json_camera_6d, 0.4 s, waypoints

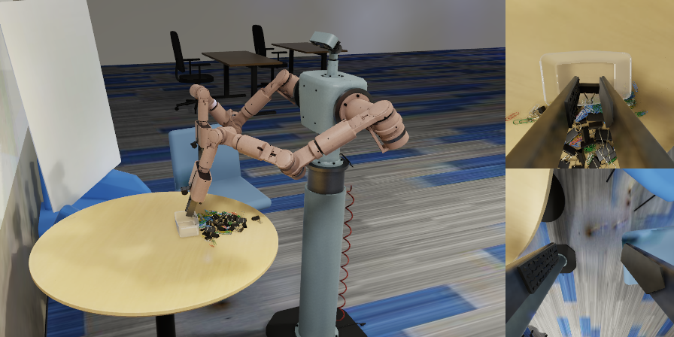R -237 -35 2274, -4 94 34, -32 -33 89, 82. L -242 164 1820, -33 86 39, -21 -47 86, 24. Camera 856, 0 -94 -34
{"right": {"position": [-0.237, -0.035, 2.274], "rotation": [-0.945, 0.079, -0.316, -0.324, -0.333, 0.886], "gripper": 0.082}, "left": {"position": [-0.242, 0.164, 1.820], "rotation": [-0.920, -0.205, -0.335, -0.210, -0.466, 0.859], "gripper": 0.024}}

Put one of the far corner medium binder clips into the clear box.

{"right": {"position": [-0.237, -0.035, 2.274], "rotation": [-0.945, 0.079, -0.316, -0.324, -0.333, 0.885], "gripper": 0.082}, "left": {"position": [-0.248, 0.163, 1.826], "rotation": [-0.919, -0.209, -0.334, -0.206, -0.468, 0.859], "gripper": 0.016}}
